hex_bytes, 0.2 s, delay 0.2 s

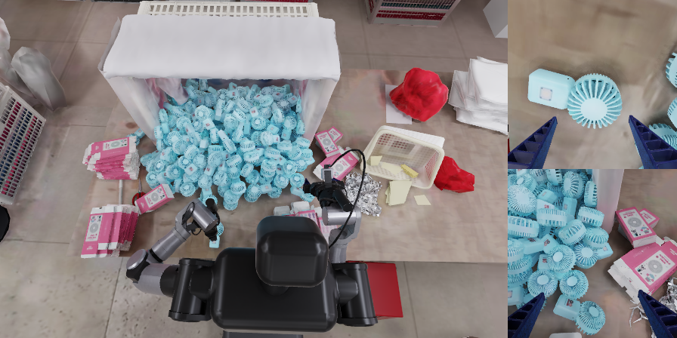R 294 1085 440, -8 60 79, 99 -1 11, 103. L -181 1273 263, -1 100 2, -24 -2 97, 83. Camera 1348, 1 91 41, 100 -1 0

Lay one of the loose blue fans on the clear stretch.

8008008008008008000007D288676D7E6825B6A127
